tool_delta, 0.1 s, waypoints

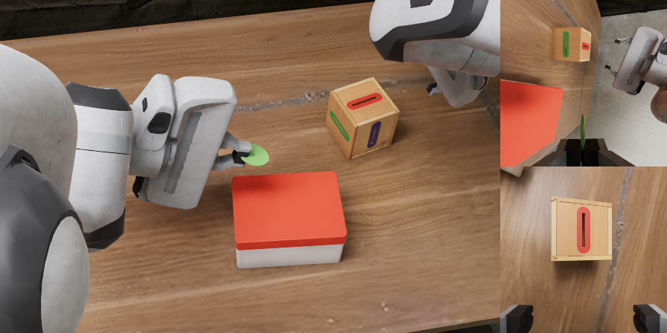R 264 709 721, -11 97 24, -39 -26 88, 78. L -14 681 524, 93 35 12, 32 -92 21, 3. Camera 866, 0 80 59, 100 0 0

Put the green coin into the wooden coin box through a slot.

R501500500500500501501 L516509520500506483497
